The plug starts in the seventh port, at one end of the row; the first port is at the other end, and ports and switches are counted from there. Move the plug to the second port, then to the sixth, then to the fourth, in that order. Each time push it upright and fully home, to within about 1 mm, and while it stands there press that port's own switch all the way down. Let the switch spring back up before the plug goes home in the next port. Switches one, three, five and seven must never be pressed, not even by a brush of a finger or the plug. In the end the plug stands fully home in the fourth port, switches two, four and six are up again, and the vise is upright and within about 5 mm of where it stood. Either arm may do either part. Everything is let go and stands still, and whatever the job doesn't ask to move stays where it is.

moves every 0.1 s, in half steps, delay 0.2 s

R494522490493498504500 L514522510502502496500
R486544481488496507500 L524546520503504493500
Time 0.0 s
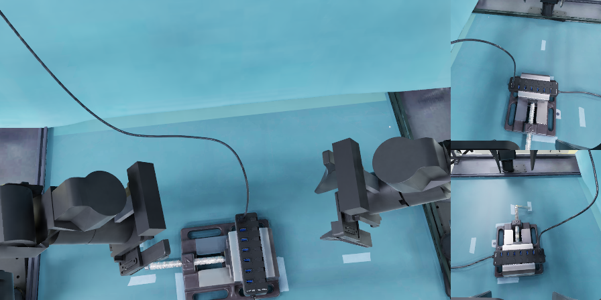C565 R537673303425566500498499600074 L474677297571569516523499403074

R482568471483494511500 L537570529506508491495
R478578464479492511500 L542584533506510491495
R475562468480494513500 L541566528506510491500
R470550467477494517500 L553560528507510489500
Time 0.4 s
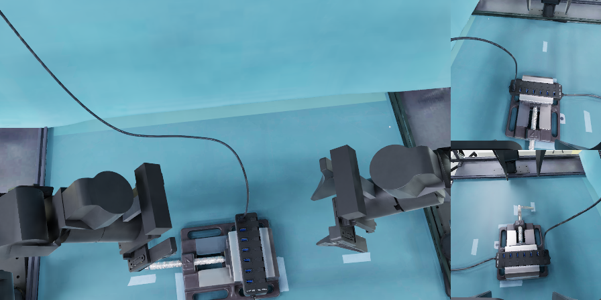C565 R536682301423564495497504600074 L477686301573567516521501402065

R469544465478492521500 L560562531509510487500
R471548464477492519500 L558572532507510489500
R473554465477492519500 L559578534506510491495
R472552466477492519500 L563576533507510489495
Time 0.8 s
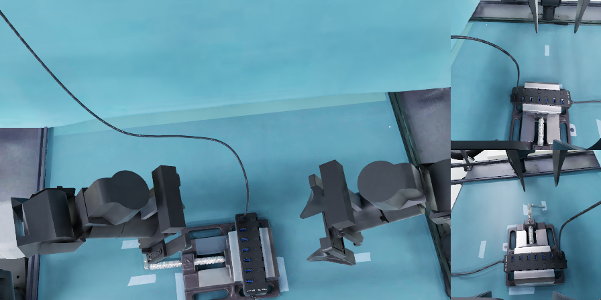C565 R533692296420558487494513599074 L485694305577562516518503402068

R473552468477492519500 L567572531507510489500
R473550468478494518500 L566570530507510489500
R472546470479494515500 L561564530507510489500
R477546474481494512500 L552558526507510489500
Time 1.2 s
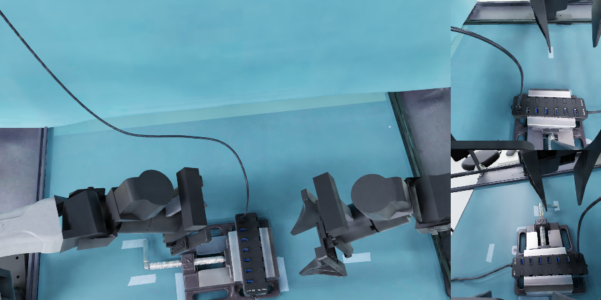C565 R530701292416550479489522597074 L494705310580558514514504401062

R483534480485494510500 L536544520505508492500
R488528481486496508500 L527540514504506495500
R492526484488496507500 L524538511502506496500
R493530485490496504500 L521540511
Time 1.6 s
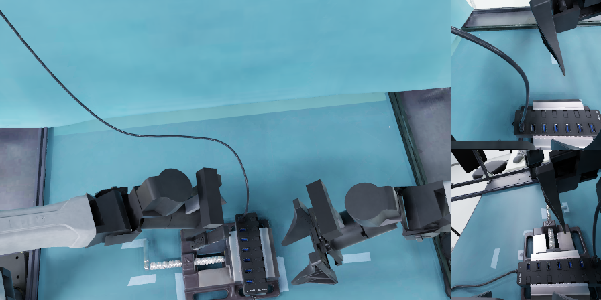C565 R527706290414544474486528595074 L502710313583554513512507401062

R499536487491496501500 L516542511
R500534488492496498500 L512538511501504502500
R504532491493498497500 L511530510
R504532491493498497500 L511526510
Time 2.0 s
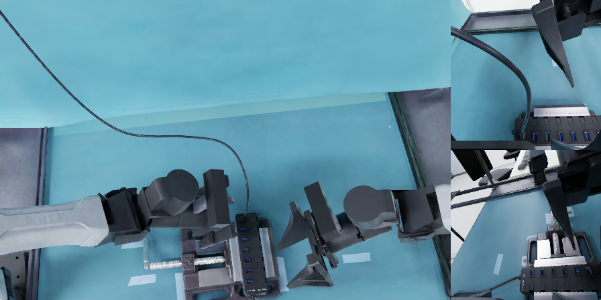C565 R525707288412539472484530594074 L505714314584552512510507401062

R505534490493498497500 L511526510
R508538490493498497500 L514528510500502500500
R509536492494498494500 L511524510
R508530495496498493500 L507516507
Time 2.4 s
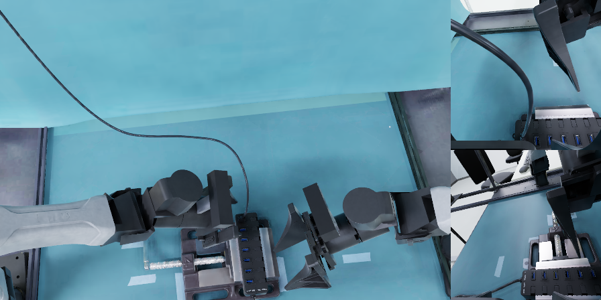C565 R524708288412537472483532593074 L506716315585552512510508401062

R508526495497498495500 L504510507
R508524495497498495500 L501510506
R510526494497498492500 L501512506
R511530495497498492500 L501512506
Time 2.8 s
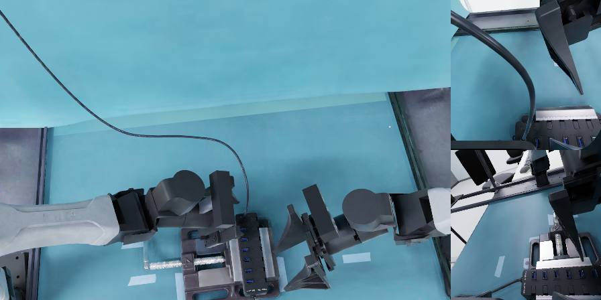C565 R524709288411536471483532593074 L507717315585551512510508401062

R512528497497498492500 L500514504
R509520499499498494500 L499510503
R503506498 L500504500
hold
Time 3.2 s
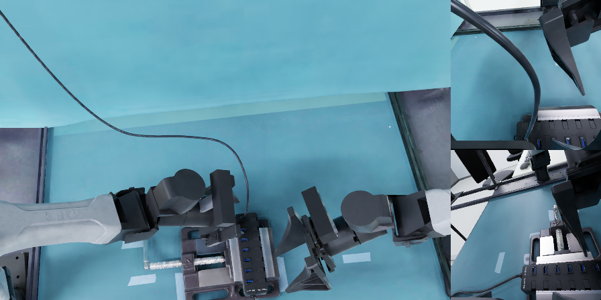C565 R525712287413538470483534593074 L507718316585552512509507401062

hold
hold
L507504503501500502460
L512508504501500502460
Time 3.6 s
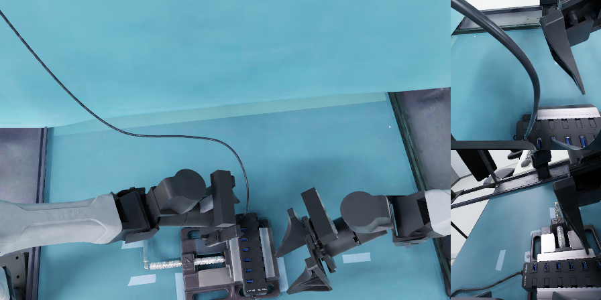C565 R526712287413538469482534592074 L507719316585552511509507401062

L515512505499500503473
L511518503499500503494
L508516502499500503510
L504516500
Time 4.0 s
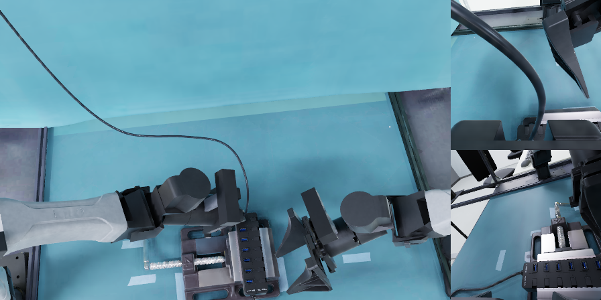C565 R526712287413538469482534592074 L510720317585552511509508401025

L504514500499500503500
L503512498
L502510499
L501506497
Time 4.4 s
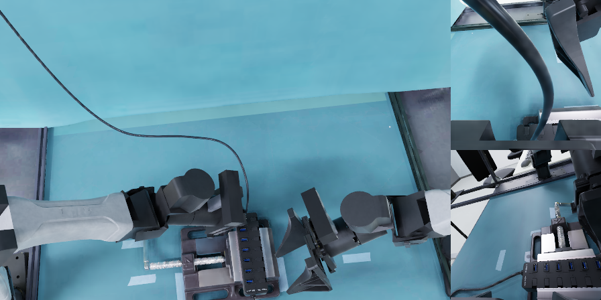C565 R526712287413538469482534592074 L510722317584553511509507401022

L501504497
L499504498
L499504498
L499506498
